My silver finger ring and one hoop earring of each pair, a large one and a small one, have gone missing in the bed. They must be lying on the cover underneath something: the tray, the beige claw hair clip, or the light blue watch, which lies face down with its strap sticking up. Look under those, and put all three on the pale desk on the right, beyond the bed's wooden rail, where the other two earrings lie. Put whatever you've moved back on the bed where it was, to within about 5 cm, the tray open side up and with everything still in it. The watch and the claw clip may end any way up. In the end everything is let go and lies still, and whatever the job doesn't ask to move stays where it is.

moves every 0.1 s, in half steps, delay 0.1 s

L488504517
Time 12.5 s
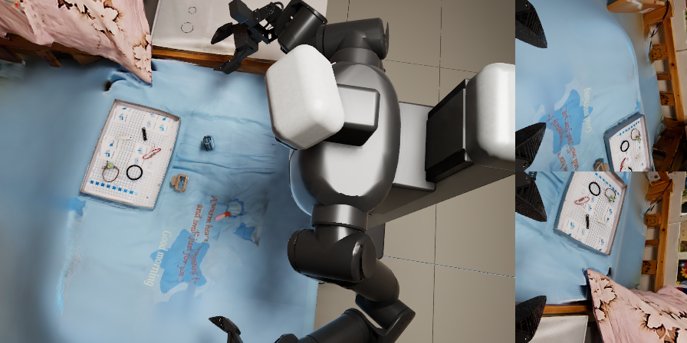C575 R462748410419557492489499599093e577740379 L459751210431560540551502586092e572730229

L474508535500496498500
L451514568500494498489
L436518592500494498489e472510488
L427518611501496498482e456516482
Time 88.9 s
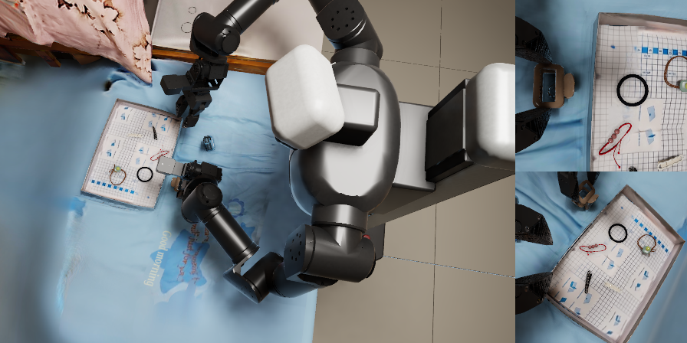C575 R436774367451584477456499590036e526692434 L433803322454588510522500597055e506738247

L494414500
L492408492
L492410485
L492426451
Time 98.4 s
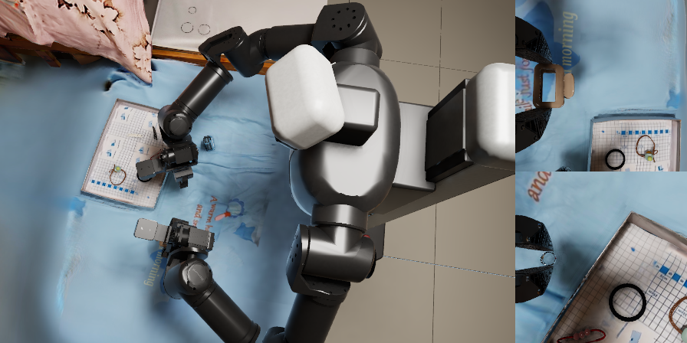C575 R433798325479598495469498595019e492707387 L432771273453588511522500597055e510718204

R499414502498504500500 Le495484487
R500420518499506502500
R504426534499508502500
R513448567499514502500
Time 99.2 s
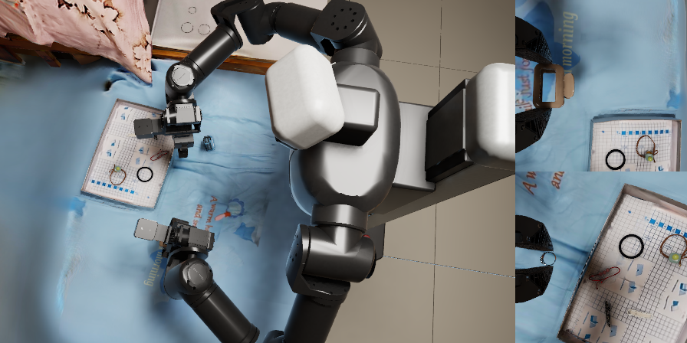C575 R438778347477597498484498599019e501703409 L432771273453588511522499598055e509717202

R526496613499518502500
R528496611498518500500
R524494614500520500500
R524494612499520502500
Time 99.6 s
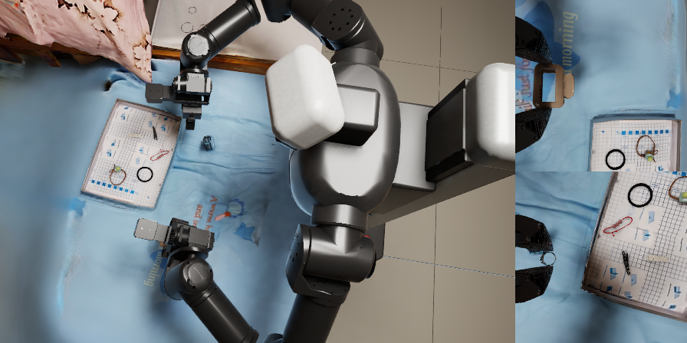C575 R444778371477597501498498600019e515700424 L432771273453588511522500598055e508715201

R524496614499520502500
R527496615500520500500
R527496615500520502500e564476535 Le496488491
R524496614500520502500e563476530 L501504520e489498505
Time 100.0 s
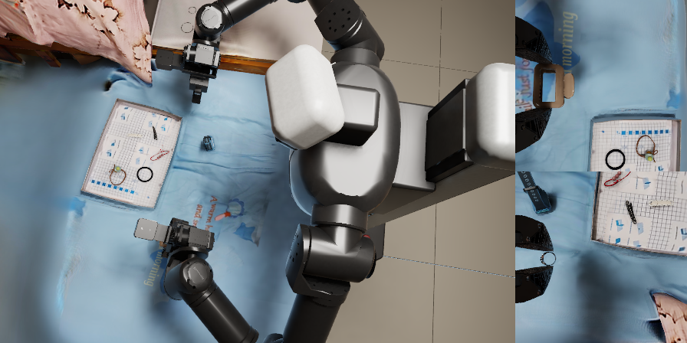C575 R449777397476597505514499599019e530693435 L432771273453588511522499598055e507716202

R526498613500520500500 L501508537
R525496615500520500500 L501514572
R526498619500520502500 L500518591
R526500619500520502500 L502520615
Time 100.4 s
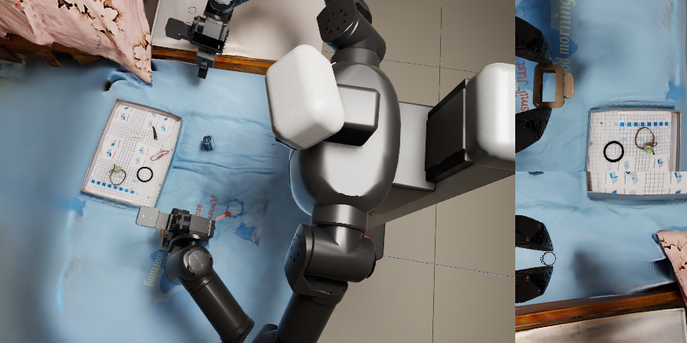C575 R454776417476597507525500597019e540687440 L432773282453588510522500598055e504719208

R528500619500520500500 L501522621
R527502617500520500500 L502522625
R528502619500520502500 L504524623e468526595
R528504619502520500500 L503534604e476518578
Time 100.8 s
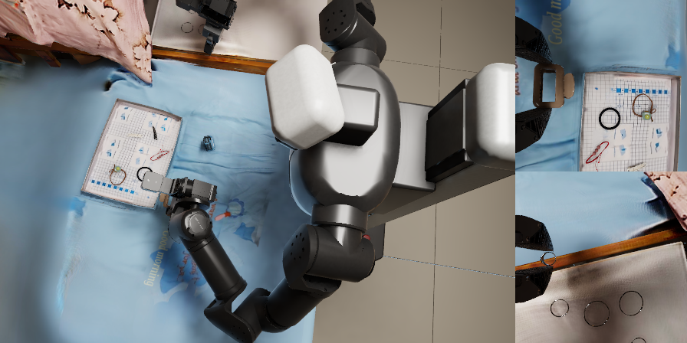C575 R460777440477597509538500592019e547681442 L432777306453588511522500598055e498729227

R527504617502520500500 L504546583
R521502602500518502500 L504564550
R520502596500516502500 L505574528
R514510571500512502500 L504580507
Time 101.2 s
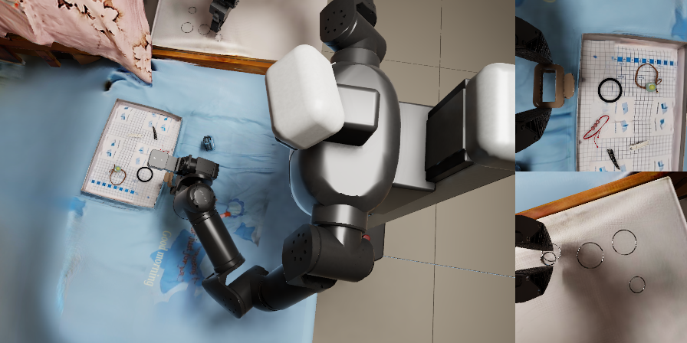C575 R466778463478597513550500587019e549679442 L432787321453587512522499597055e496732239

R509518553500508502500 L509582504
R502530526e490526494 L508566500
R504536516e490528494 L508552500
R498530500 L504536499
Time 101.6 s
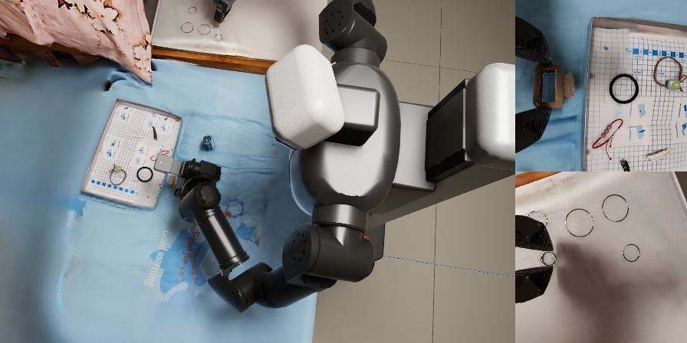C575 R468782473478596515554499584019e548681442 L432801322453587512522499597055e498733241

R500522500 L503528497
R498512499 L503516497
R499506496 L504508499
L502504500
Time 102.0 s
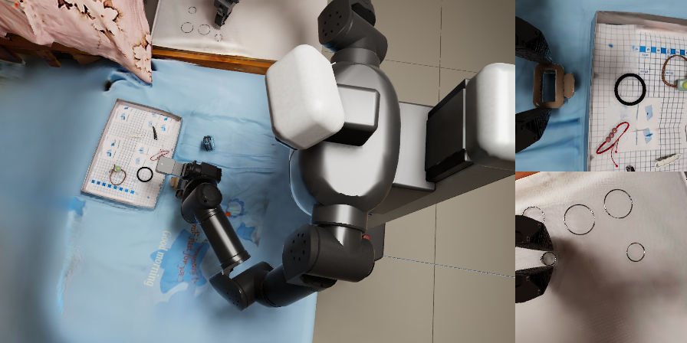C575 R468786473478597514554500584019e547684442 L432805322453588511522499597055e499734242

L502504500
L502504500
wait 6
R500500500500500500514 L500500498500500500532
R500500500500500500511 L500500498500500500532
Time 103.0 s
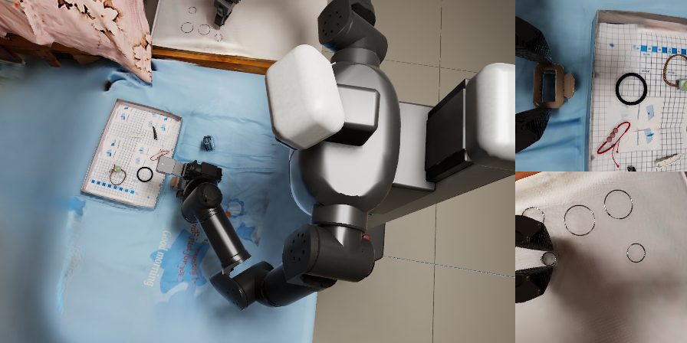C575 R467786473478597514554500584020e547684442 L433805322453588511522499597056e499734242

R500498500500500500508 L500498500500500500528
L500496500500500500513
R500474502504500507500 L505480497
R501452504509500512500 L514462497
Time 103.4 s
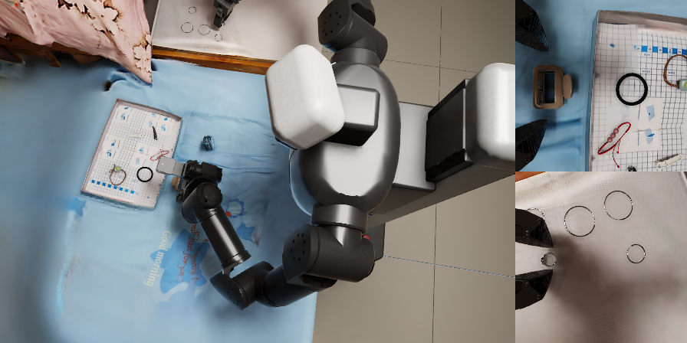C575 R467785472476596514554501584029e549681442 L433805322453588511522500598086e499734241

R537432499517500520500 L523432492
R566424486519500528500 L530410488
R622452470520498522500 L519416452503500505500
R646478456516498517500 L508432416502500510500
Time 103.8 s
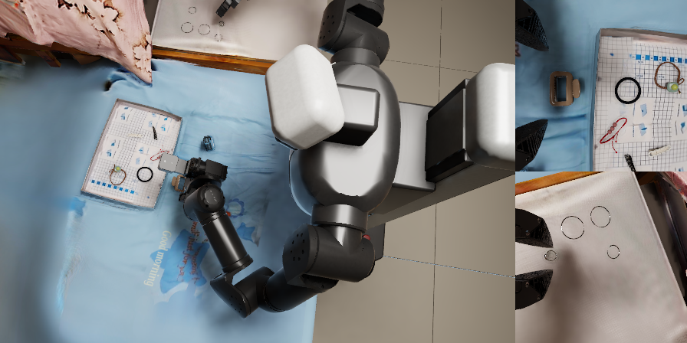C575 R472769473457586527555501583029e564660442 L438791319453588511522499598086e501733236

R643494454511498512500 L501452386500500510500e538476398
R621490466509500512500 L499458387502500510500e544466396
R587492476507500511500e517460479 L497466396500498510500
R562496483503502505500e507476488 L497470412500500508500
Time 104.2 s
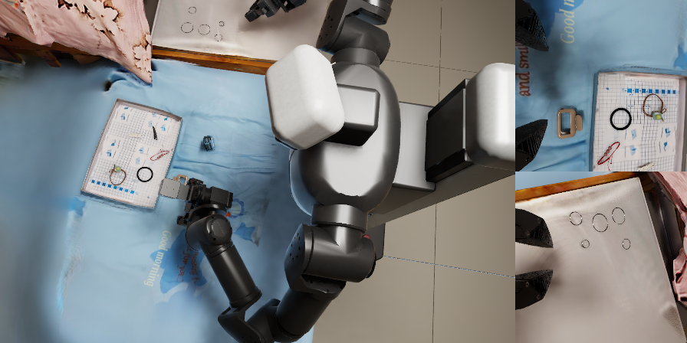C575 R494765466446577534554500584029e575642436 L439782299448584512522499598086e507728217

R535502491 L497478439
R514502499 L497484455499500504500
L499492480
L500496494
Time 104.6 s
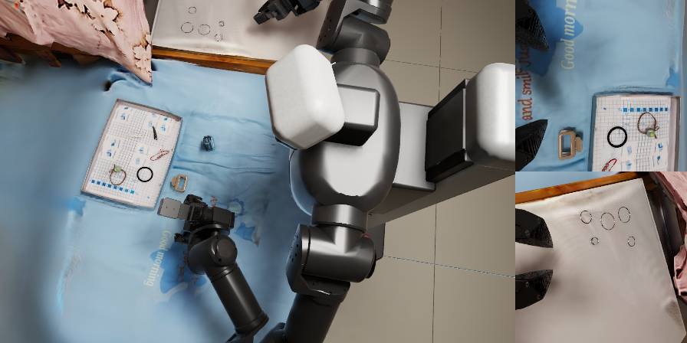C575 R500765464445576535555501584029e575639434 L438778287445583513522500598086e511722206

hold
hold
hold
hold
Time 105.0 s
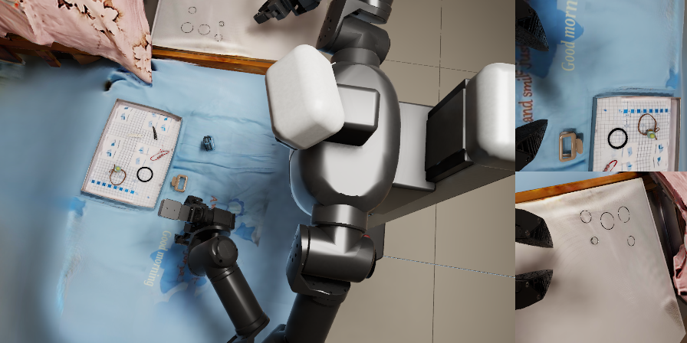C575 R500764464445576535555500584029e575639434 L439778287445583513522500597086e511721206

hold
hold
hold
hold
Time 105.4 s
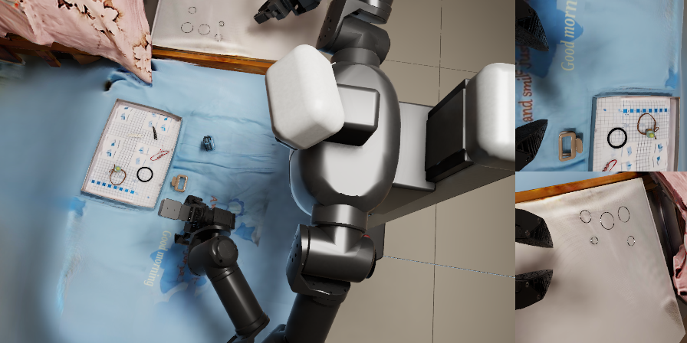C575 R500764464445576535555500584029e575639434 L439778287445582513522500597086e511721206

hold
hold
hold
hold
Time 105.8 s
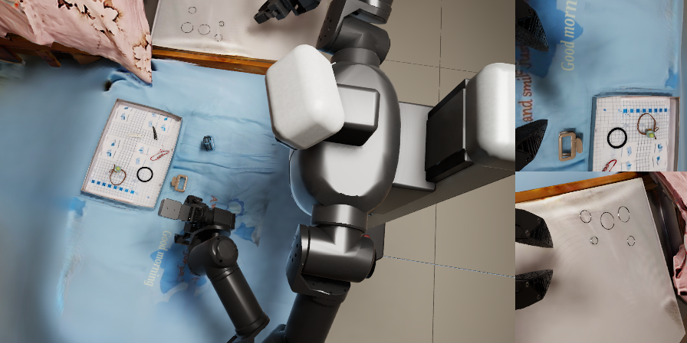C575 R500764464445576535555500584029e575639434 L439778287445582513522500597086e511721206

done
